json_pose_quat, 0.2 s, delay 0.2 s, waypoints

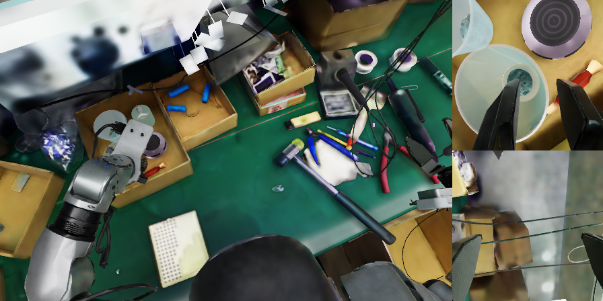R 175 -348 225, 96 26 10, -9 -3 100, 81. L 370 144 50, 45 -10 -89, -61 -76 -23, 29. Camera 107 27 651, 34 -12 -93, -34 -94 0
{"right": {"position": [0.175, -0.348, 0.225], "rotation": [0.448, 0.411, 0.532, 0.590], "gripper": 0.081}, "left": {"position": [0.370, 0.144, 0.050], "rotation": [0.037, -0.907, 0.348, -0.233], "gripper": 0.029}}

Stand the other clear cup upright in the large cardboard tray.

{"right": {"position": [0.174, -0.348, 0.225], "rotation": [0.444, 0.407, 0.534, 0.593], "gripper": 0.082}, "left": {"position": [0.366, 0.134, 0.080], "rotation": [0.038, -0.907, 0.348, -0.233], "gripper": 0.030}}
